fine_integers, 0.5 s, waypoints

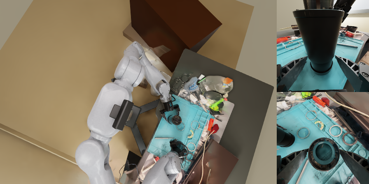R 449 -61 74, 35 35 -87, 70 -71 0, 82. L 358 98 26, 65 -66 -37, -71 -70 0, 83. Camera 120 14 1039, -7 17 -98, 92 39 0
44927,-6094,7428,-26408,-10885,-7075,8215,35803,9827,2616,21187,-8876,14327,8260

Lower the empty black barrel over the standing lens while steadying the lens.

44808,-6146,6738,-26351,-10990,-7040,5964,36171,9513,2374,21290,-8749,14268,4486
